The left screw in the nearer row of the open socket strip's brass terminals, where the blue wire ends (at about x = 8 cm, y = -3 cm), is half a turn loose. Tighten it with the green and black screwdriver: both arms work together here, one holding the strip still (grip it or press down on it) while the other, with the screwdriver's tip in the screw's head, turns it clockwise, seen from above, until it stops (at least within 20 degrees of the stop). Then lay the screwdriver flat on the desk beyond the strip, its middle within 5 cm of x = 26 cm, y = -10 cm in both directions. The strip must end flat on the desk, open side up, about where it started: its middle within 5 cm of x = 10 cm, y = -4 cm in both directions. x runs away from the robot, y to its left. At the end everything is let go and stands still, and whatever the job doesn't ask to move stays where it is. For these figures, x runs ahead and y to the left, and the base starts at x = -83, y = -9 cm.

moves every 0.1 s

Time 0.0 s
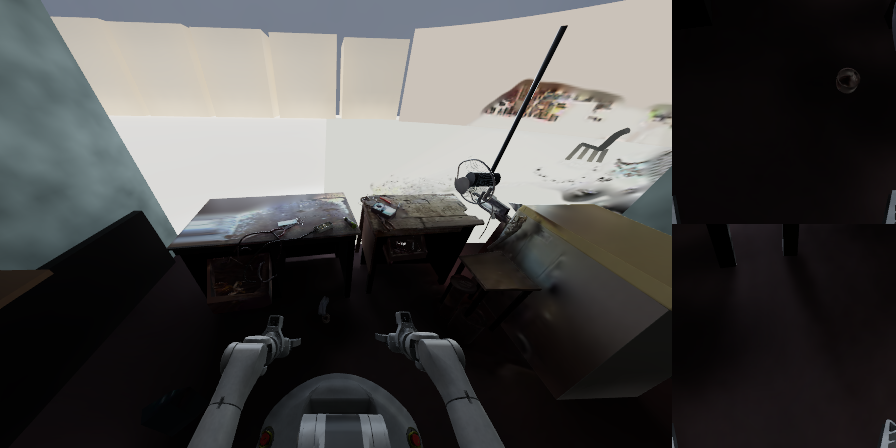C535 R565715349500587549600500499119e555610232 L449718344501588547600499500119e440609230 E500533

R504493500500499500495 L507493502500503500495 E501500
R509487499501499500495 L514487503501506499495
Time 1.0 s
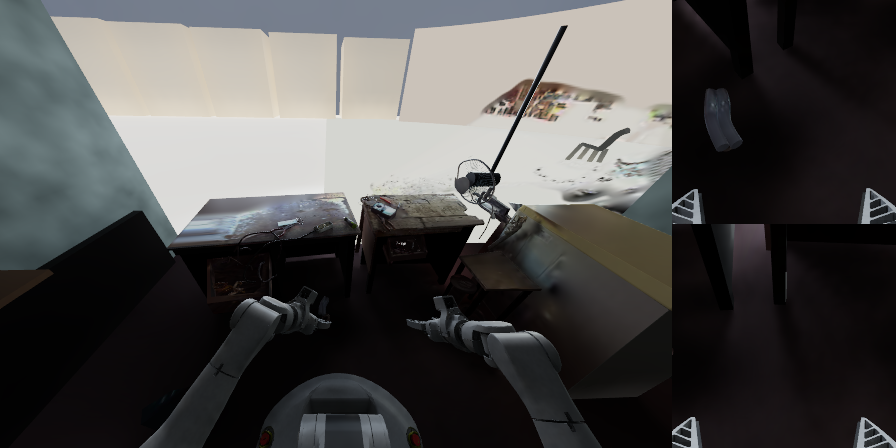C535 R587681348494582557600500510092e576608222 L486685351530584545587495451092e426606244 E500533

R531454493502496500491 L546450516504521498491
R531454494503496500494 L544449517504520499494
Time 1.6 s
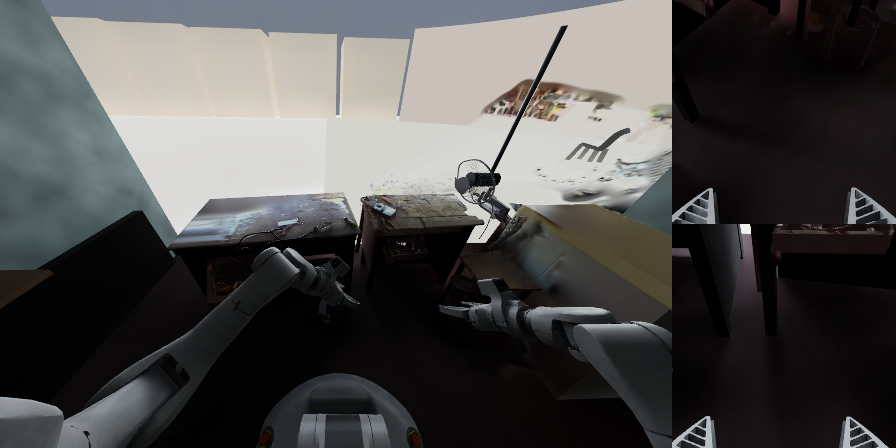C535 R608650346489577562598499519075e597601219 L519655358553580529554495416075e420593278 E500533

R528456494502495500500e537478497 L544449519504519498500
R528457495503495500500e536476496 L544449520504519498500
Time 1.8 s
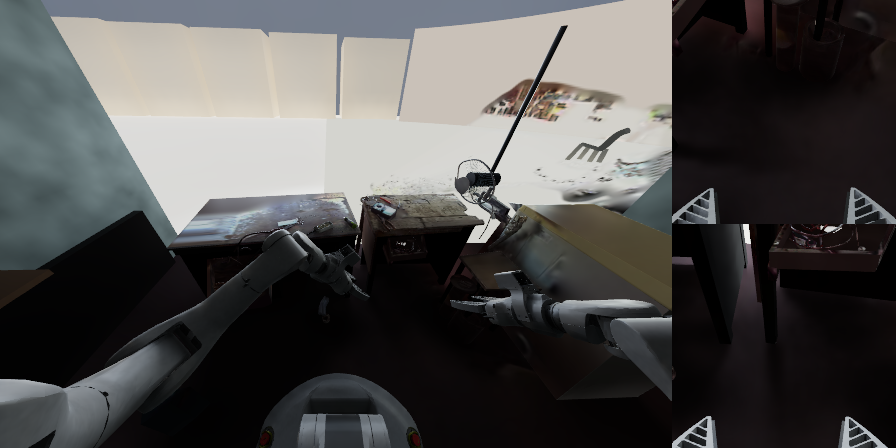C535 R612643345487576563598500521074e602598219 L526649360556579524545496411074e421588286 E500533

R525465496502496499500 L538455517504516498500
R519472497501497500500 L532461516504513498500
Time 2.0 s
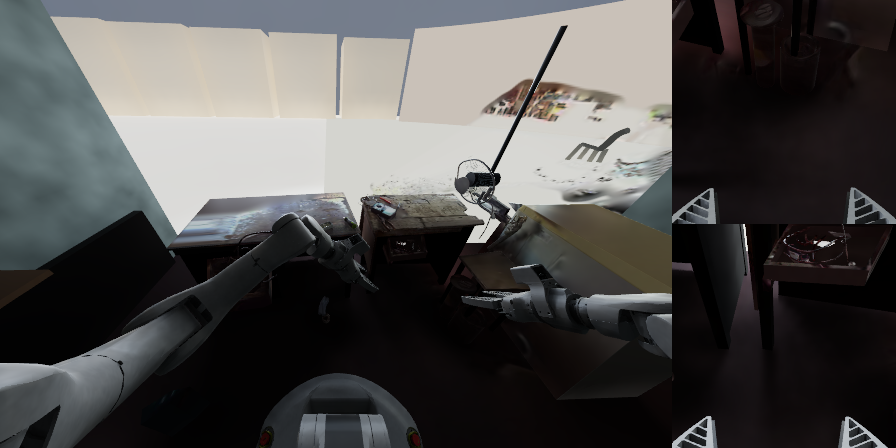C535 R618634344485575564597499524074e609593218 L535639363561577518532497405074e423579296 E500533

R512481498 L522474509502509499500
R507489499501498500500 L514482507501505500500e505481517
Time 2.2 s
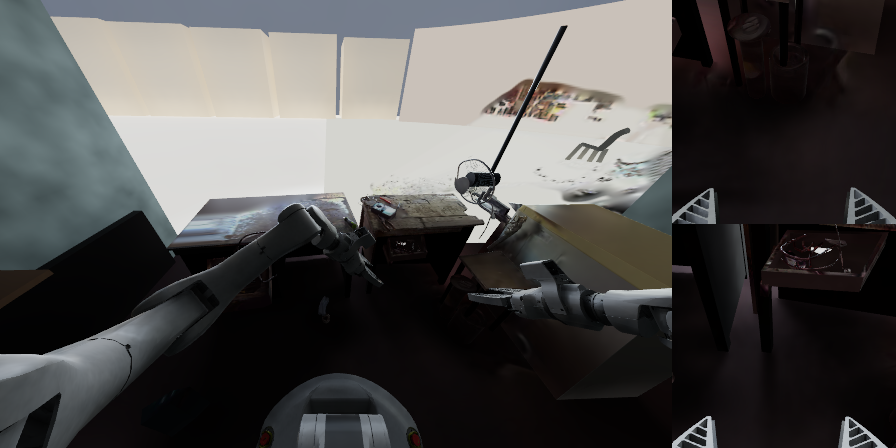C535 R621631344484575564597499525074e611591219 L539634364562577515526498404074e425575301 E500533

R502495499 L507491503
L502495504
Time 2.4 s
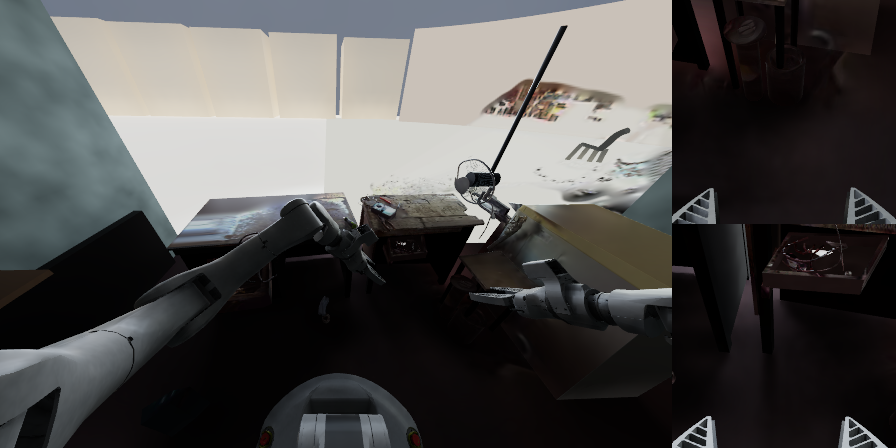C535 R621630344484575564597499526074e612591218 L540633365562577515525499403074e426573302 E500533

hold
hold
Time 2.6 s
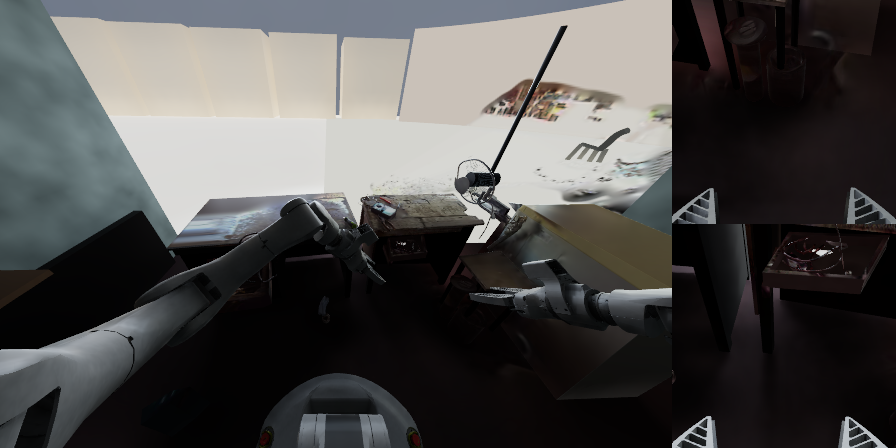C535 R621630344484575564597499526074e612591218 L540633365562577515525499403074e426573303 E500533

B505501504
B510502507
B515503509
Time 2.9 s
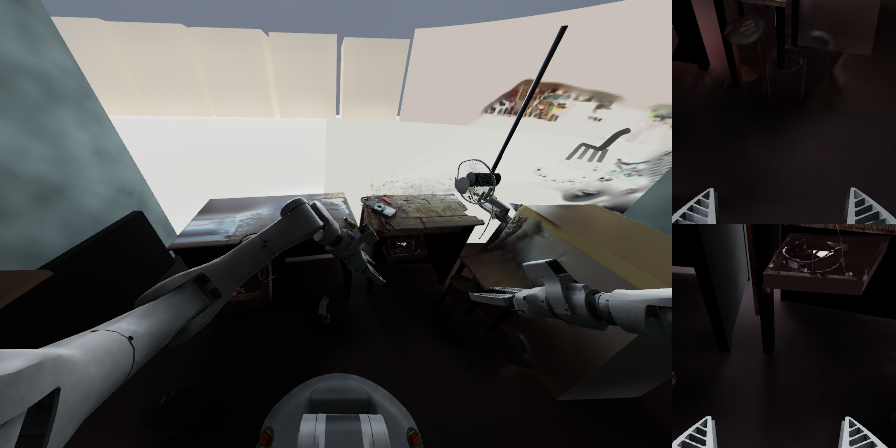C535 R621630344483575564597499526074e612591219 L540633366562577515526499403074e425573303 E500533

B519504509
B520505510
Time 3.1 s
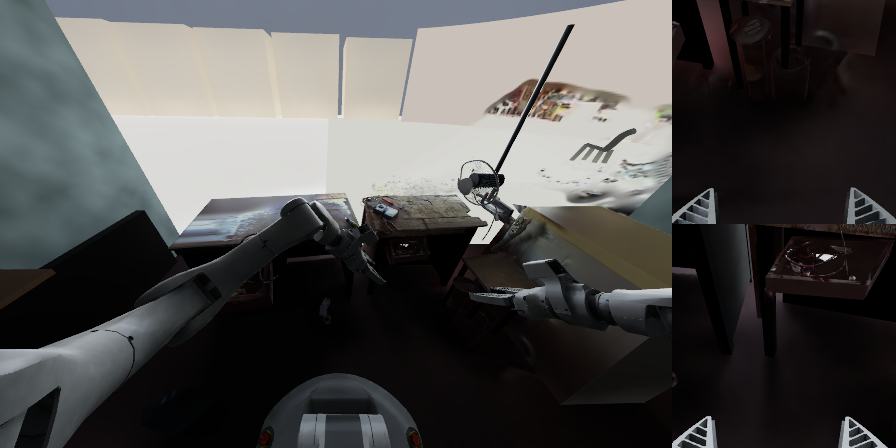C535 R621630345483575564597499526074e612591219 L540633366562577515526499403074e425573303 E500533

B521505510
B521506510
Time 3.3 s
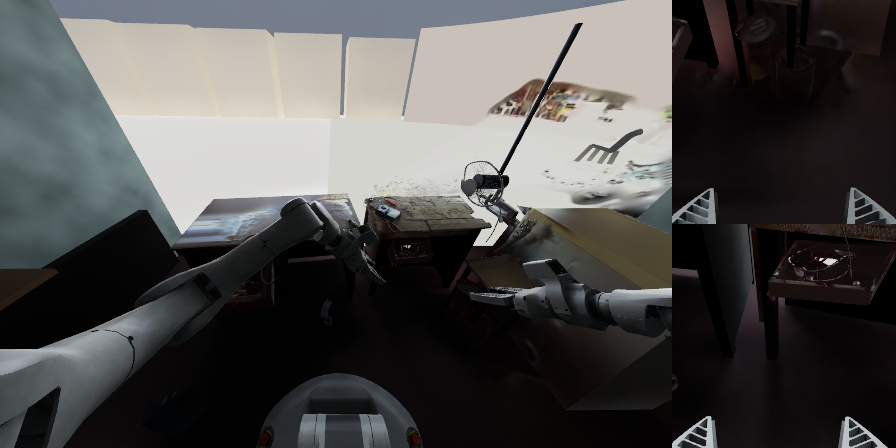C535 R621632342483575564596499526074e612592216 L541635363562577515526499403074e426575300 E500533

B521506510
B521506511
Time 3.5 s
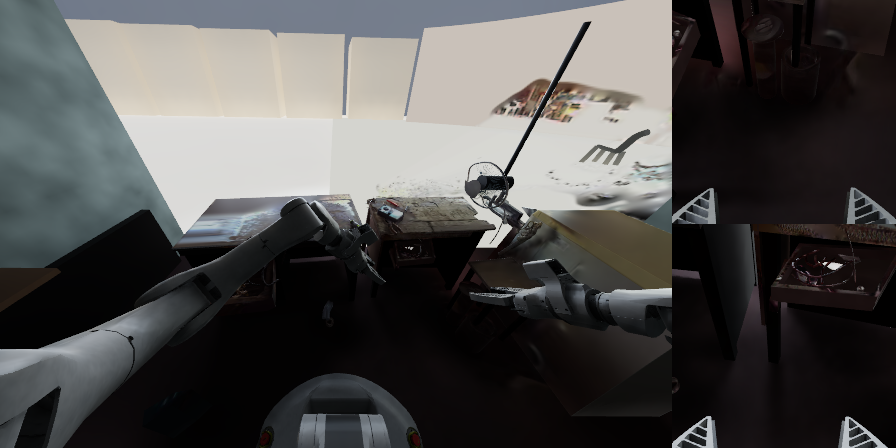C534 R619630343483575564596499527074e610591218 L538633364562577516526499403074e424573301 E500533

B521506511
B521505511
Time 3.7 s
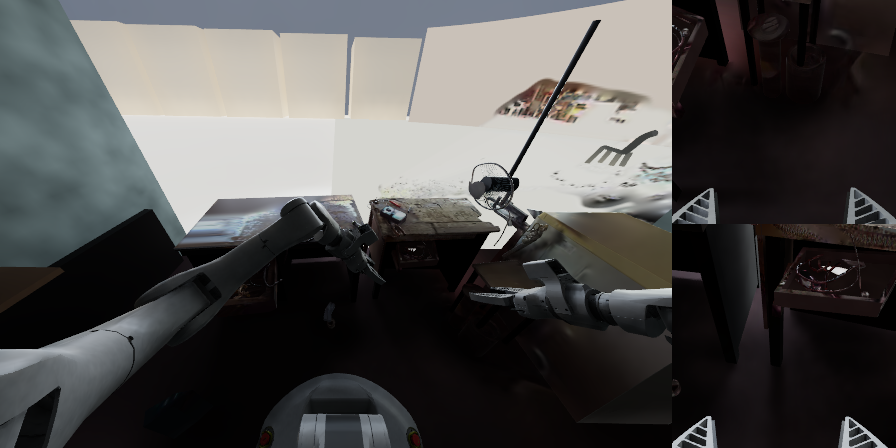C535 R621631347483575564596499526074e612592221 L540634368562577515526499403074e426574305 E500533

B521505511
B522505510
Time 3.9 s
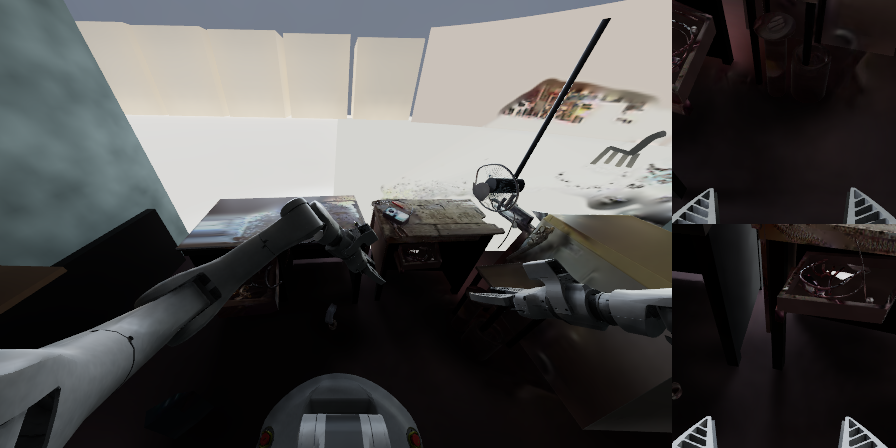C535 R618631342483575564596499526074e609592216 L537634363562577515526499403074e423575300 E500533

B522505510
B522505510
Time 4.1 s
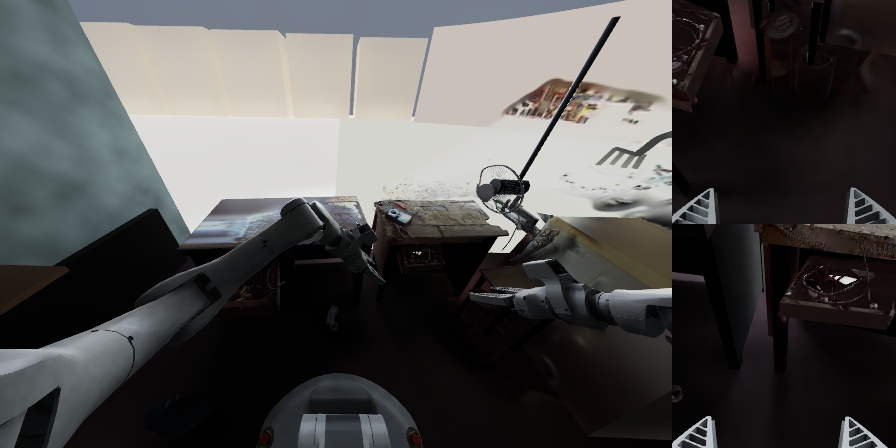C535 R620629343484575565597499525074e610590218 L540632365562577515525499403074e425572303 E500533

B522506510
B521506510
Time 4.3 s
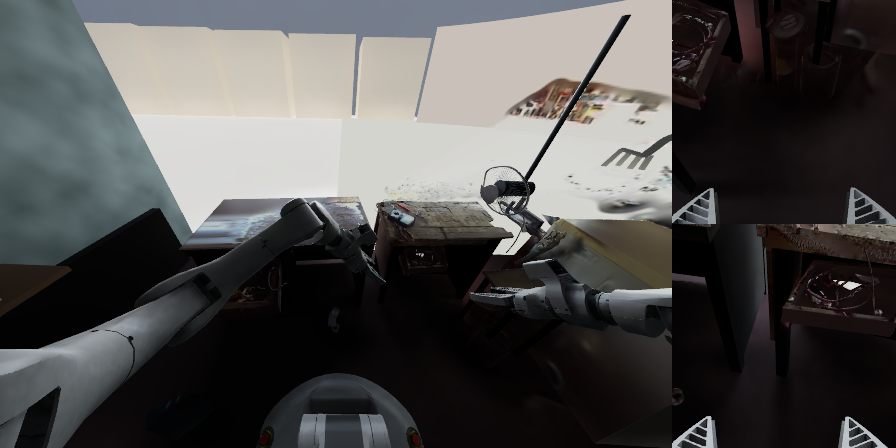C535 R618631344484575565597499526074e609592218 L538634366562577515525499403074e423574303 E500533

B521506510
B521505511
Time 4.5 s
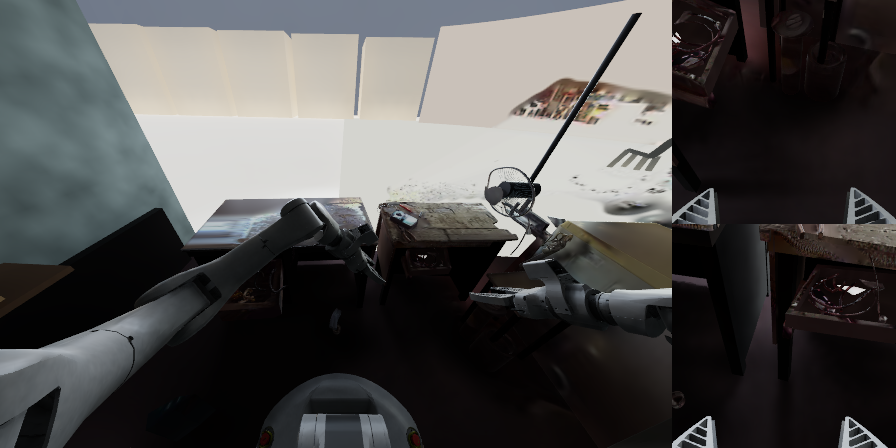C535 R620628344483575564596499527074e612588218 L539631365562577516526499404074e425571301 E500533

B521505511
B521505511
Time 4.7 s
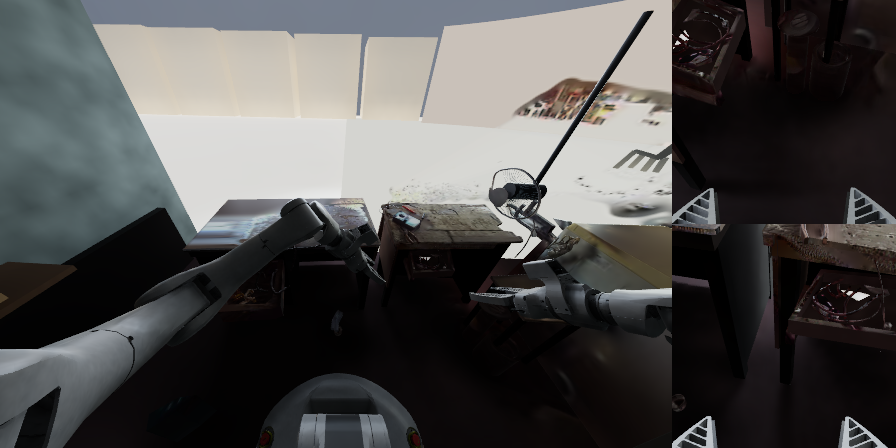C535 R623628344484575565597499525074e612589218 L543631366562577514524499403074e427572305 E500533

B521505511
B522505510
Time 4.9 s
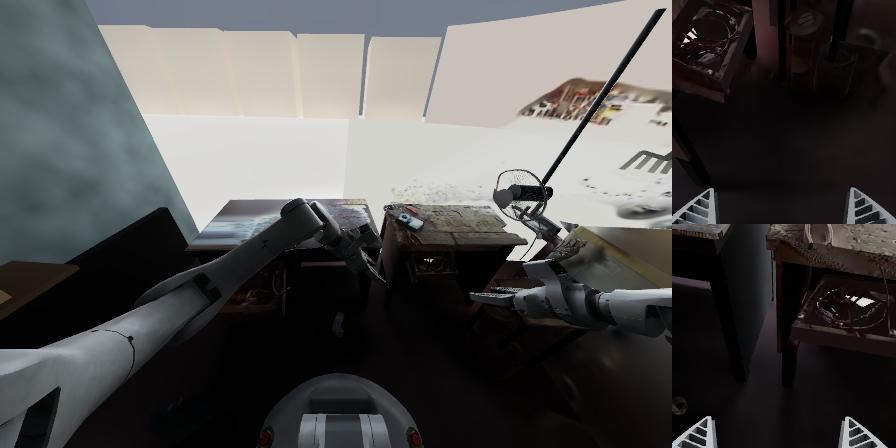C535 R619630344484575565597499525074e609591219 L539633366562577515525499403074e424574304 E500533

B522506510
B522506510
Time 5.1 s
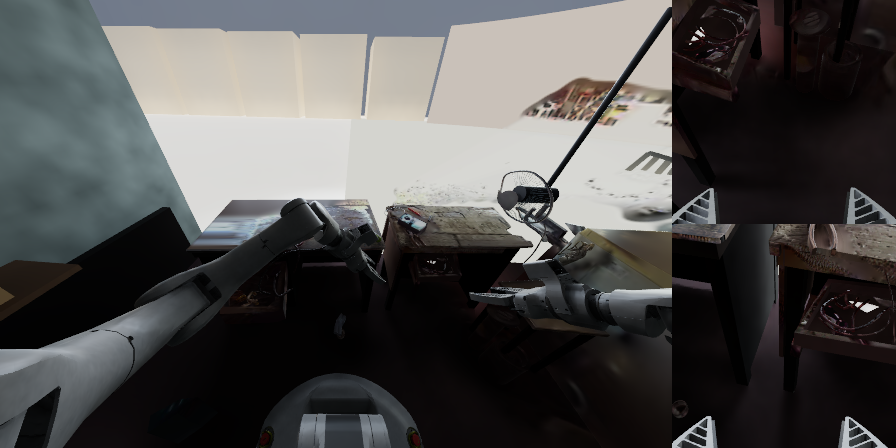C535 R616629344484575565597499525074e606590218 L536632366562577514524499403074e421573305 E500533

B522506510
B521505510
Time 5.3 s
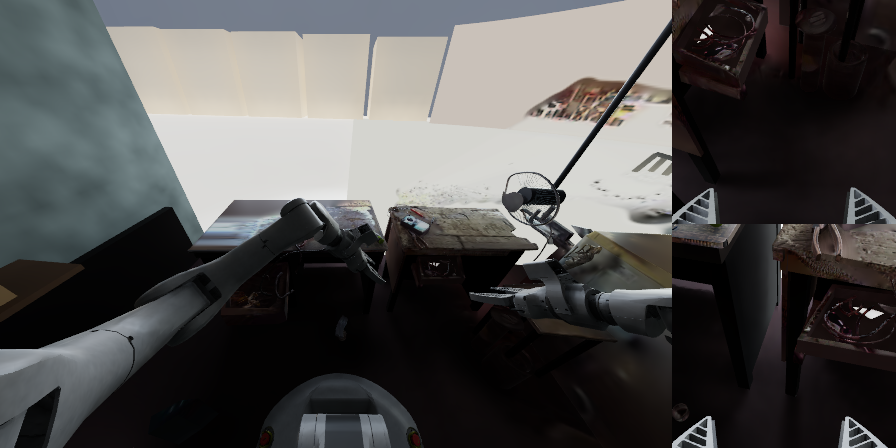C534 R616629346483575565597499526074e607589220 L536632367562577515525499403074e421572304 E500533

B521505511
B521505511
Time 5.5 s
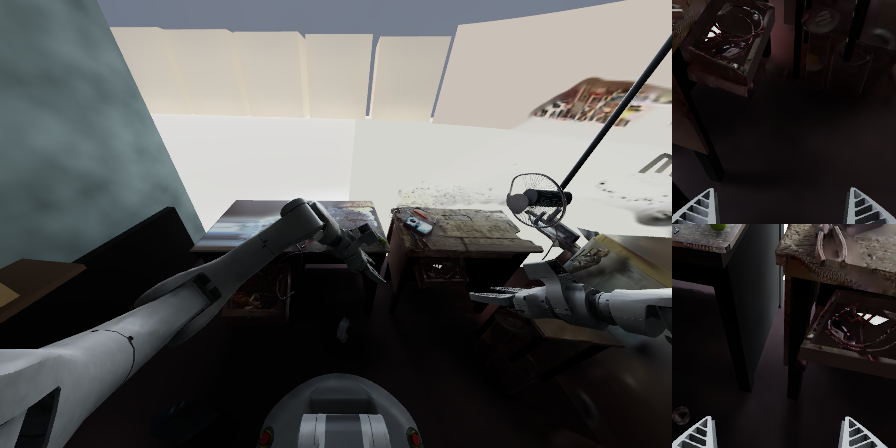C534 R619624342483575565597499526074e610585216 L539627363562577515526499403074e424567301 E500533

B521505511
B522505511
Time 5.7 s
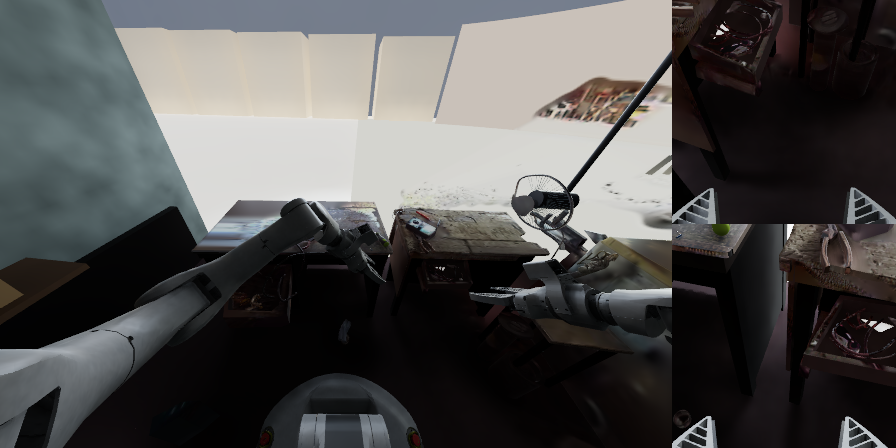C534 R619624342483575565597499526074e610585216 L539627363562577515525499403074e424567301 E500533

B522505510
B522506510
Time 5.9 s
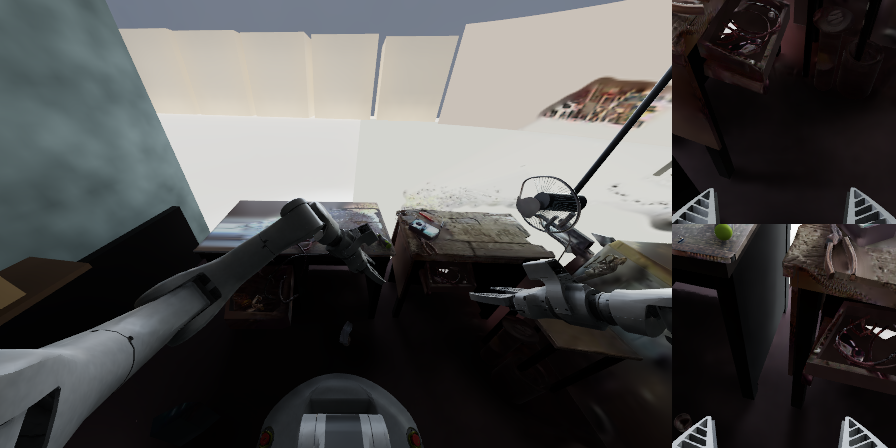C534 R619628344483575565597499526074e610589218 L538631365562577515526499403074e423572302 E500533

B522506510
B521506510
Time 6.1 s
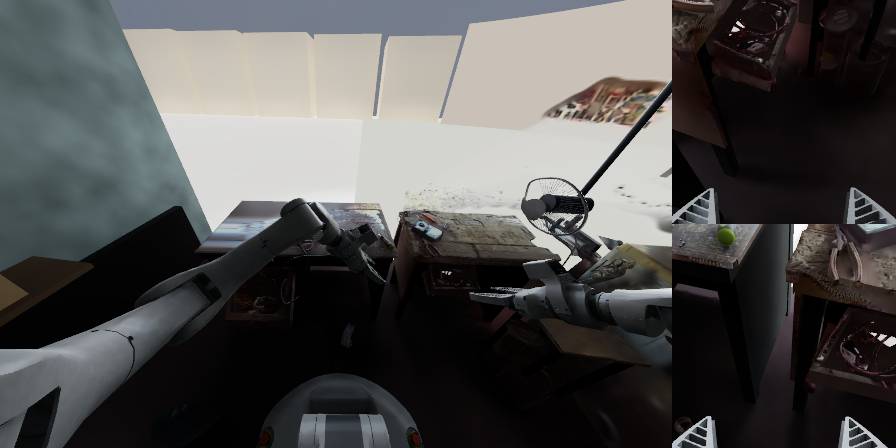C535 R619630344484575565597499525074e609591218 L538633366562577515525499403074e423573304 E500533

B521505511
B521505511
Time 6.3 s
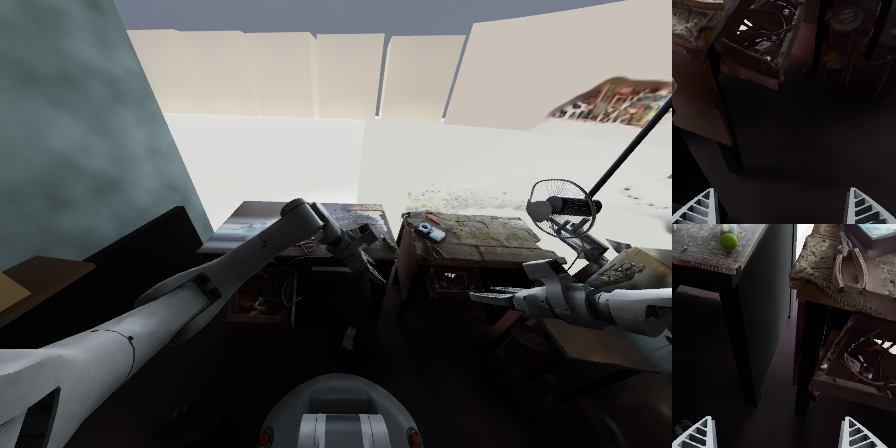C534 R624627347483575564596499527074e616588221 L543630367562577516526499404074e429570303 E500533

B521505510
B521505510
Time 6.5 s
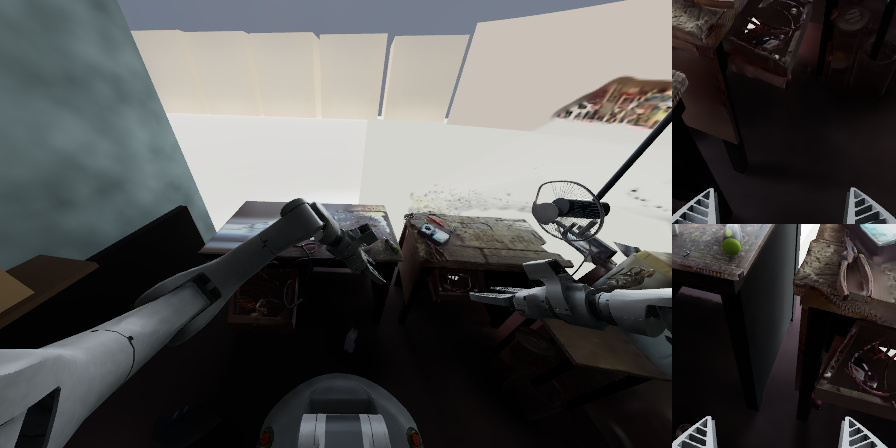C534 R624629344483575564596499526074e615589218 L543631365562577515526499403074e429572302 E500533

B522505510
B522505511
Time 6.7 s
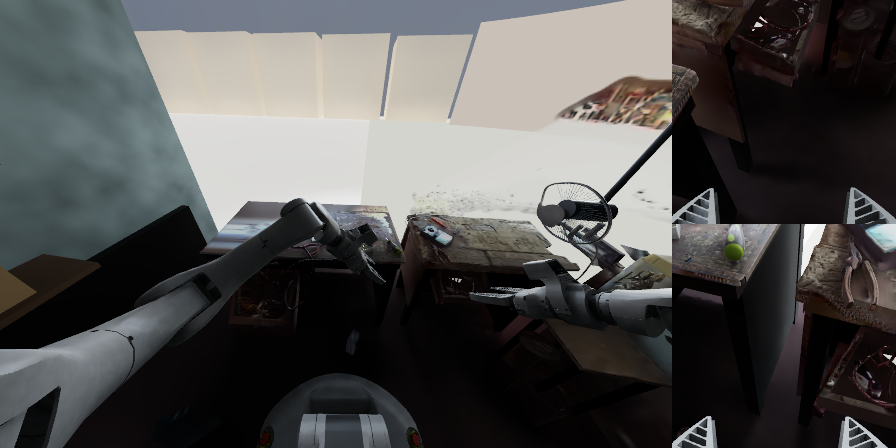C534 R618631346484575565597499526074e608591220 L537634368562577515525499403074e422574305 E500533

B522505511
B522505511
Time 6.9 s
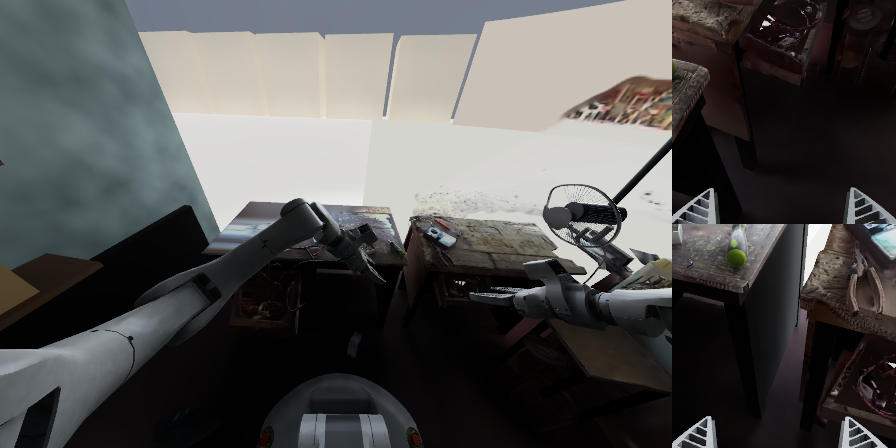C534 R620627346483575564596499527074e612588220 L539630367562577516526499404074e425571303 E500533

B521505510
B521505510
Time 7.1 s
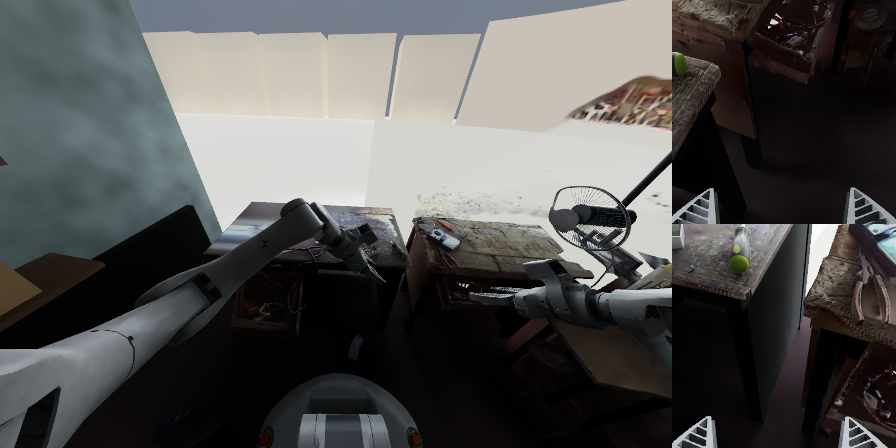C535 R619629344483575565597499526074e610590219 L539632366562577515525499403074e424573303 E500533

B521506510
B521506510
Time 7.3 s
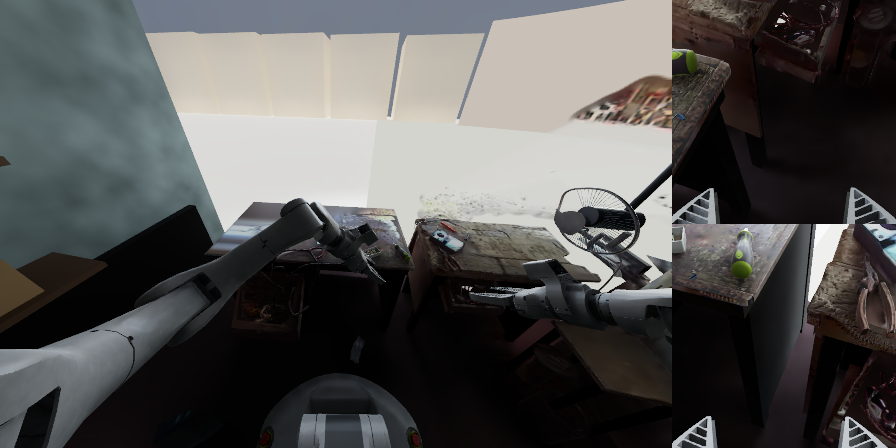C535 R619629344483575565597499526074e610590219 L538632366562577515525499403074e424573303 E500533

B522506510
B522505511
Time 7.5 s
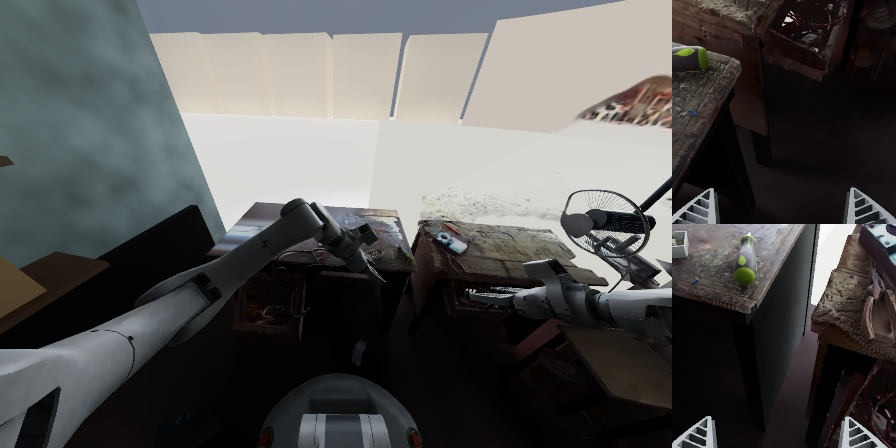C535 R617630343485575565597499524074e606591218 L537633366562577514524499403074e421574305 E500533

B522505511
B522505511
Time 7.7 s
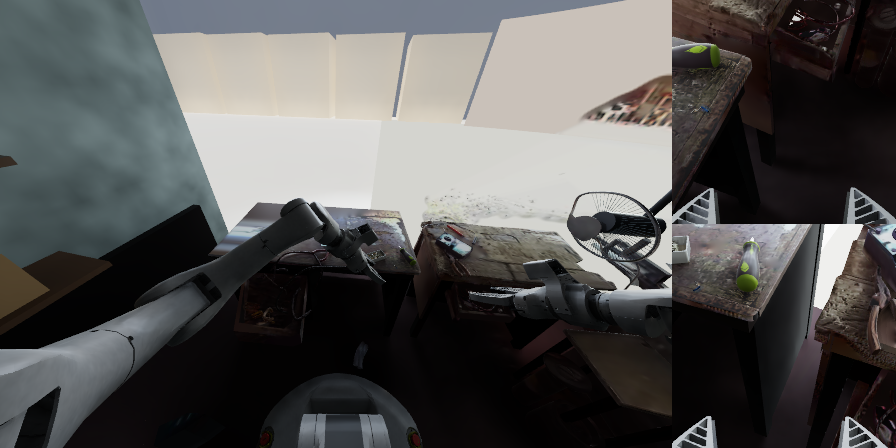C535 R618627345483575564596499526074e609588220 L538630366562577515526499403074e423571304 E500533

B522505510
B521505510
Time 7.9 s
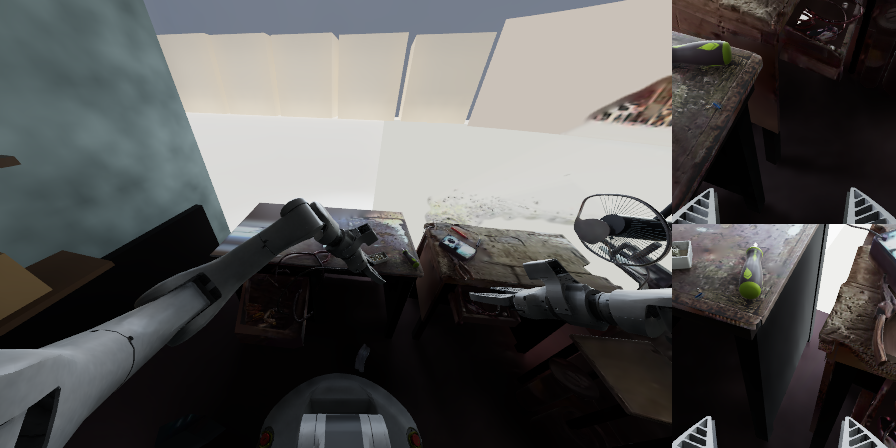C534 R620628343484575565597499526074e610589217 L539631365562577515525499403074e424571302 E500533

B521505510
B521505510
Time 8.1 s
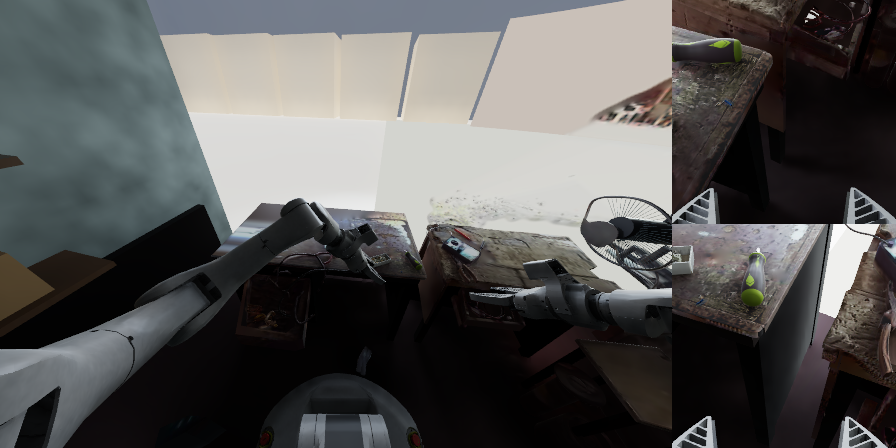C535 R621628339484575565597499525074e611589214 L541631361562577515525499403074e426572299 E500533

B521505511
B522505511
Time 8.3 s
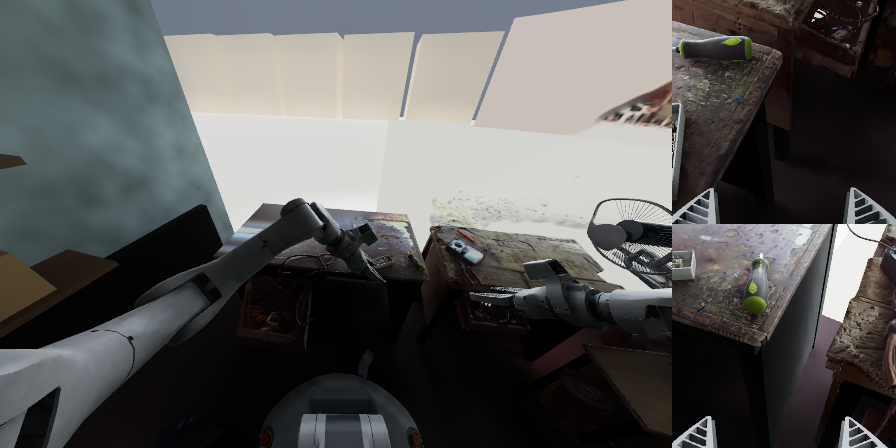C535 R620632345483575565597499526074e611592219 L540634366562577515526499403074e425575303 E500533

B522505511
B522505510
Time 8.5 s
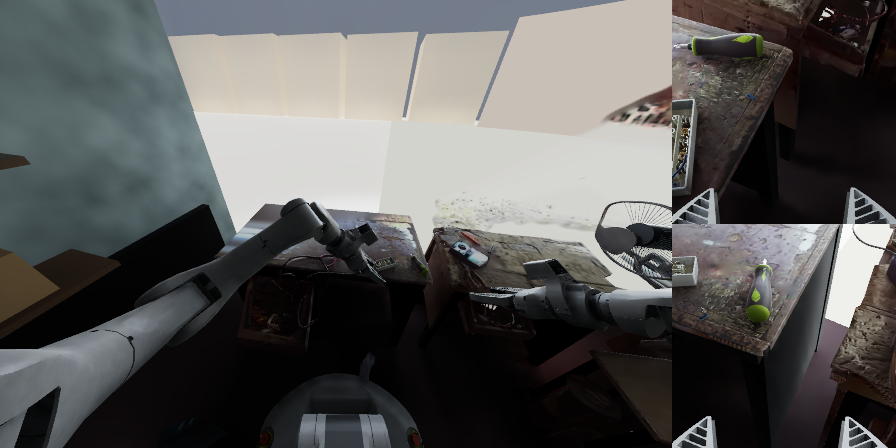C534 R615632347484575565597499525074e606593221 L535635369562577515525499403074e420575307 E500533

B522505510
B522505510
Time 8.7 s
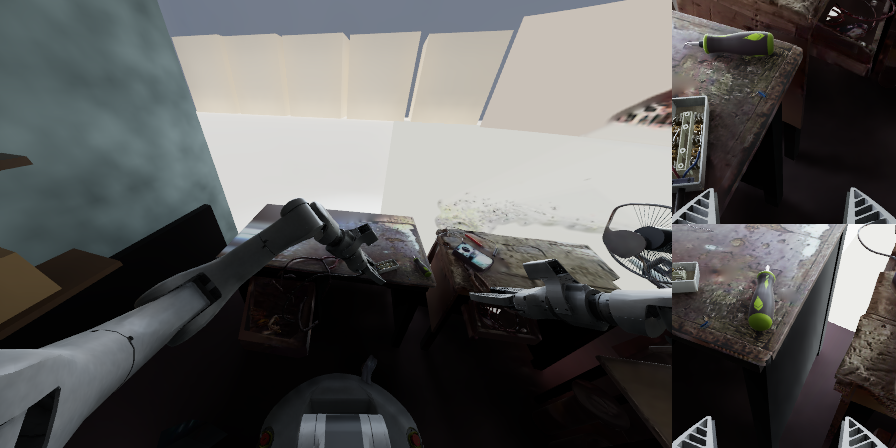C534 R615632347484575565597499525074e606593221 L535635369562577515525499403074e420575307 E500533

B521505510
B521505511
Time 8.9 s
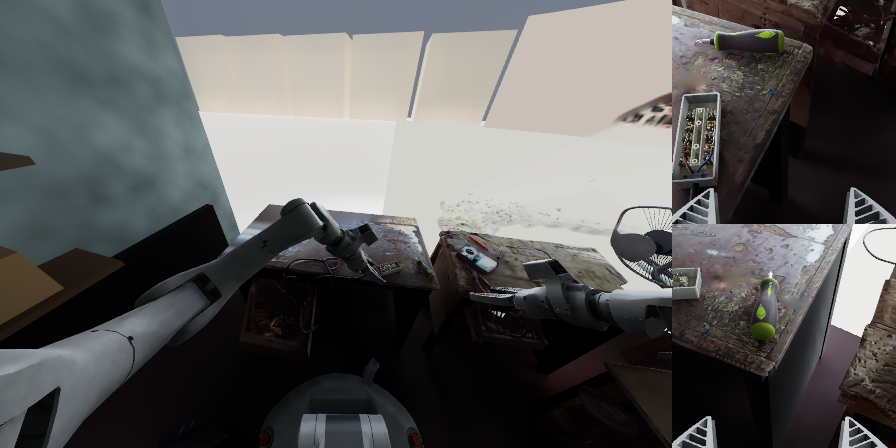C534 R623628345483575564596499526074e614589219 L542631366562577515526499403074e428571303 E500533

B521505511
B522505511
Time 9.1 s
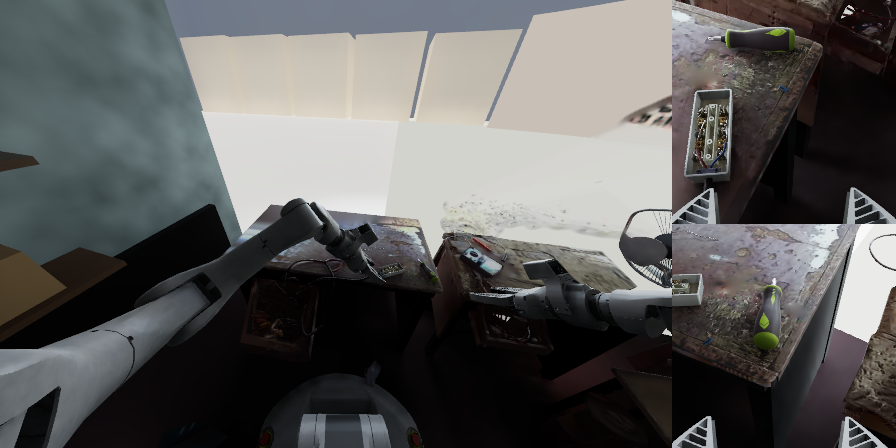C535 R619630346482575564596499528074e612590220 L538632366562577516527499404074e425573301 E500533

B522505510
B522505510
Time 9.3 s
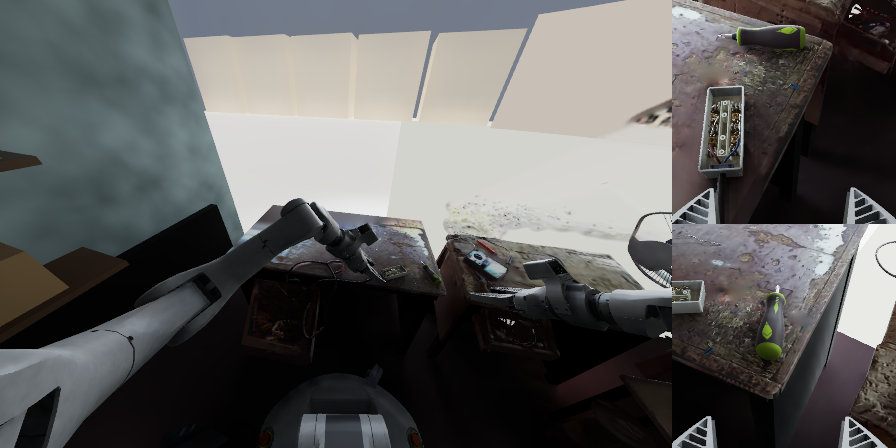C534 R618626344484575565597499525074e608587218 L538629366562577515525499403074e423569304 E500533

B522505510
B522505510
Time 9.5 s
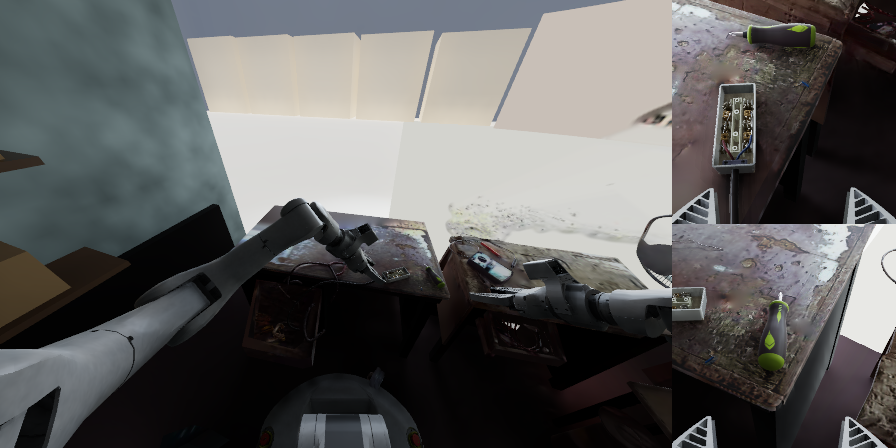C534 R623629345483575564596499526074e614590219 L543632366562577515526499403074e428573303 E500533

B521505511
B521505511
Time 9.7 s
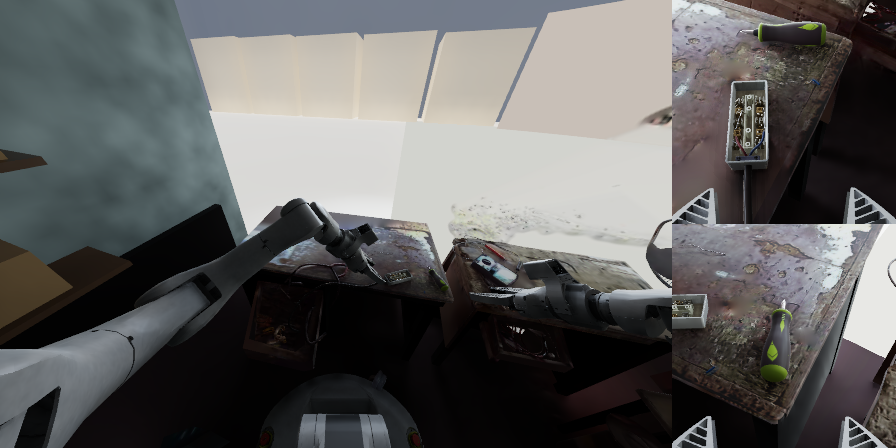C534 R620630343483575564596499526074e612590217 L540632364562577515526499403074e425573300 E500533

B517504508
B512503504
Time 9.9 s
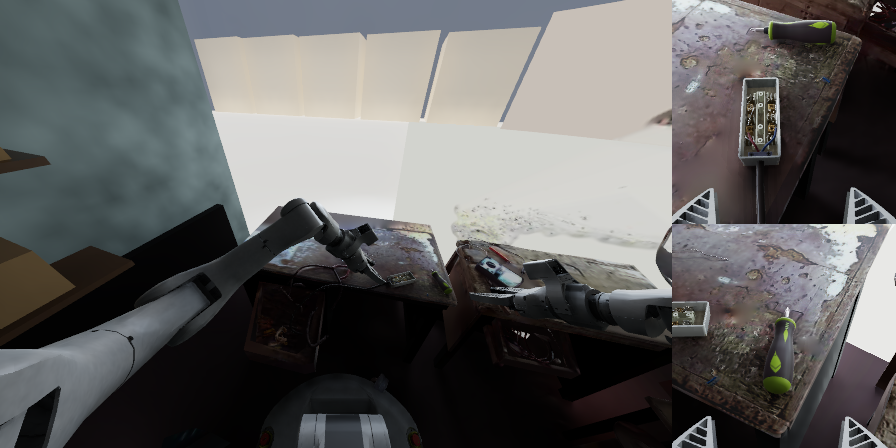C534 R620630343483575564596499526074e612590217 L540632364562577515526499403074e425573300 E500533

B507502502
hold
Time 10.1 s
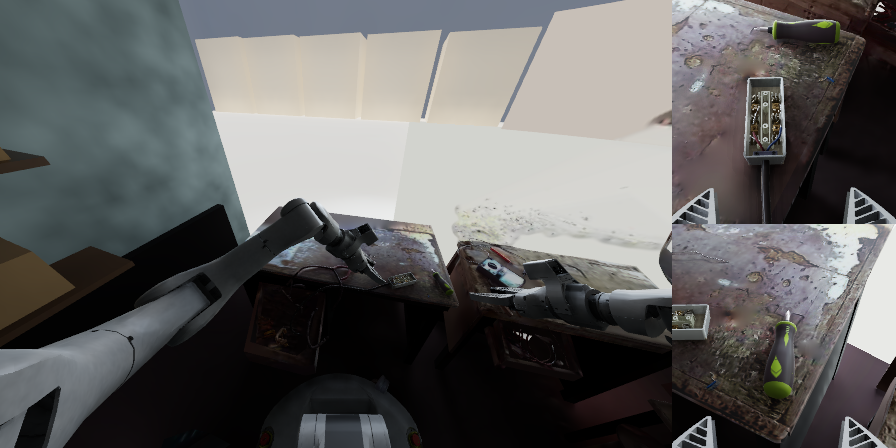C534 R619629342484575565597499524074e608590216 L539632364562577514524499403074e423573303 E500533

hold
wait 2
R498508506503502500500 L504507503501500497500
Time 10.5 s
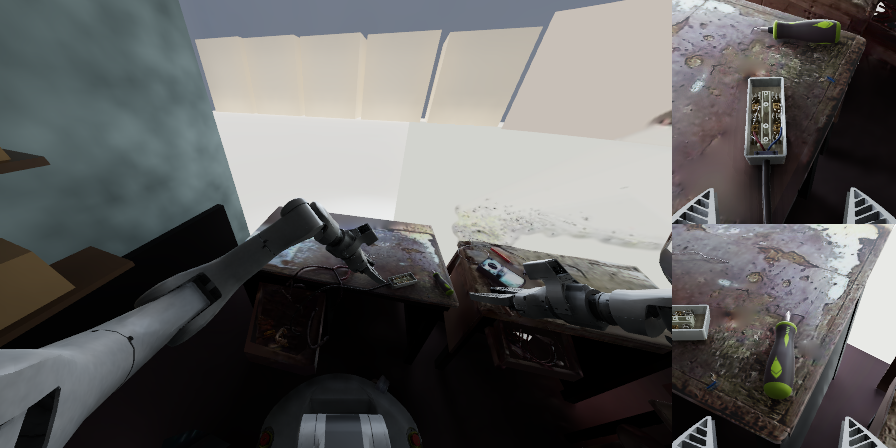C534 R618628348484574565597499526074e608589221 L538631369563576516526499403074e423571305 E500533

R495516512505503501500 L509513506502500495500
R490527521509504502494 L514524509502499492500
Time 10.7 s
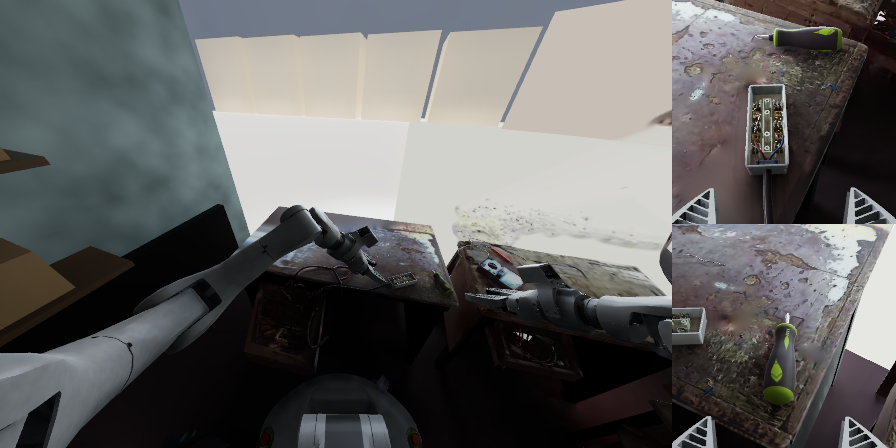C534 R617631349484573567597499525074e605591220 L539632369565574516525499403074e422573303 E500533

R491533528512506502494 L519529513502498489500
R490532527512506503496 L518530511502498490500
